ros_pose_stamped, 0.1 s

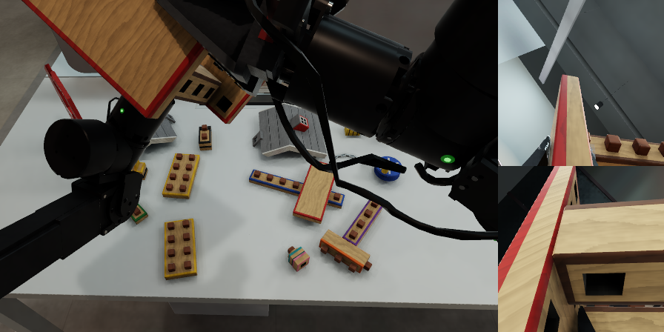R 225 54 589, 34 91 25, 68 -6 -73, 18. L 381 75 487, 41 -61 68, -59 40 70, 20. Camera -1 -1 701, 64 4 -77, 2 -100 -3
right_pose: {position: {x: 0.2251, y: 0.0537, z: 0.5894}, orientation: {x: -0.603, y: -0.110, z: -0.405, w: 0.678}}
right_gripper: {position: 0.0180}
left_pose: {position: {x: 0.3814, y: 0.0753, z: 0.4873}, orientation: {x: 0.393, y: 0.064, z: 0.381, w: 0.835}}
left_gripper: {position: 0.0199}

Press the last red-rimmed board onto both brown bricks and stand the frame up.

right_pose: {position: {x: 0.2484, y: 0.0502, z: 0.5698}, orientation: {x: -0.625, y: -0.080, z: -0.408, w: 0.661}}
right_gripper: {position: 0.0004}
left_pose: {position: {x: 0.3952, y: 0.0661, z: 0.4614}, orientation: {x: 0.410, y: 0.078, z: 0.366, w: 0.832}}
left_gripper: {position: 0.0000}
